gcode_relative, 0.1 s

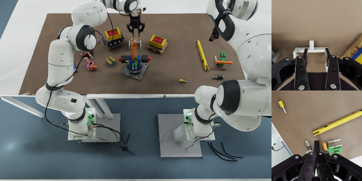R 370 -423 273, 0 1 -100, 93 -36 -1, 0. L 605 27 72, -18 -5 -98, 3 -100 4, 38. Camera -294 6 982, 42 2 -91, 1 -100 -2

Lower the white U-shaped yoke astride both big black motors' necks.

T2 G91 G1 X0.0 Y0.0 Z0.0 A0.0 B-0.1 C-0.1 S37.8
